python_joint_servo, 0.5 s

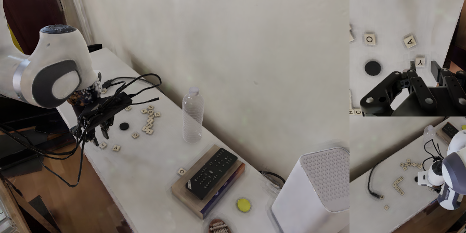R joints -15 34 -10 -151 -45 187 -70, 338 -102 40, -1 0 -100, -100 -3 1, 34. Camera 177 -588 575, 51 50 -70, 69 -73 -3
arm.servo_j([-0.267, 0.591, -0.177, -2.639, -0.792, 3.272, -1.216])
arm.gripper.move(0.034)

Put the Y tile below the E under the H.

arm.servo_j([-0.249, 0.631, -0.195, -2.624, -0.784, 3.305, -1.218])
arm.gripper.move(0.033)
